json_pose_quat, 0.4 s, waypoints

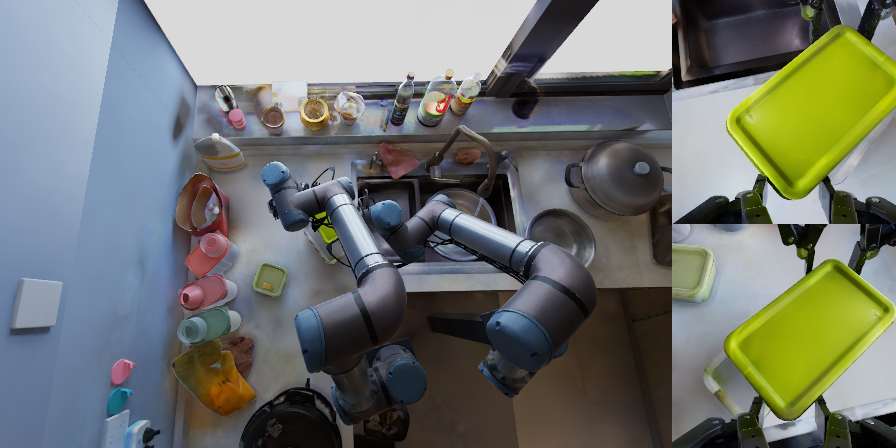R 490 232 163, 15 30 -94, 89 -46 0, 48. L 605 349 162, -10 -20 -98, -89 46 0, 48. Camera 238 345 1339, 24 -7 -97, -28 -96 0
{"right": {"position": [0.490, 0.232, 0.163], "rotation": [0.090, -0.842, -0.512, -0.145], "gripper": 0.048}, "left": {"position": [0.605, 0.349, 0.162], "rotation": [0.094, 0.516, -0.849, 0.058], "gripper": 0.048}}

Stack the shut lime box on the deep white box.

{"right": {"position": [0.446, 0.249, 0.150], "rotation": [0.093, -0.831, -0.529, -0.146]}, "left": {"position": [0.552, 0.371, 0.146], "rotation": [0.095, 0.534, -0.838, 0.060]}}
